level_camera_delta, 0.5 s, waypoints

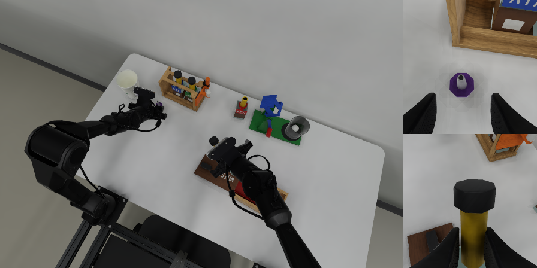R 62 687 194, -34 74 58, 76 -15 63, 20. L -184 804 407, 22 76 61, 94 -1 -33, 44. Camera 869, 0 94 34, 100 0 0

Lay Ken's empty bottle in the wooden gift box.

R548509438478487478480 L496503498500500500501
